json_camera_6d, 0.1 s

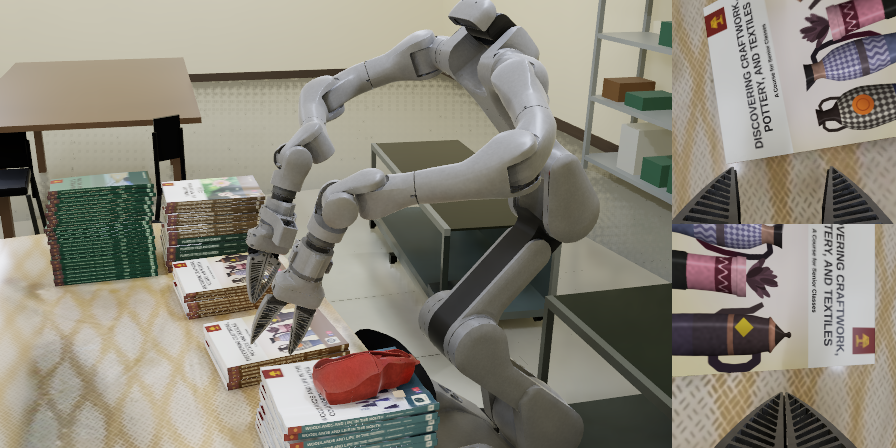R -193 170 1880, -29 95 13, -87 -20 -45, 0. L -129 241 1641, -40 84 37, 91 30 30, 74. Camera 893, 0 -94 -34
{"right": {"position": [-0.193, 0.170, 1.880], "rotation": [0.404, 0.241, -0.882, -0.869, -0.202, -0.453], "gripper": 0.000}, "left": {"position": [-0.129, 0.241, 1.641], "rotation": [-0.137, -0.456, 0.879, 0.908, 0.298, 0.296], "gripper": 0.074}}

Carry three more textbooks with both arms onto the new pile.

{"right": {"position": [-0.192, 0.189, 1.883], "rotation": [0.408, 0.239, -0.881, -0.867, -0.201, -0.456], "gripper": 0.000}, "left": {"position": [-0.133, 0.257, 1.648], "rotation": [-0.143, -0.455, 0.879, 0.903, 0.303, 0.304], "gripper": 0.074}}
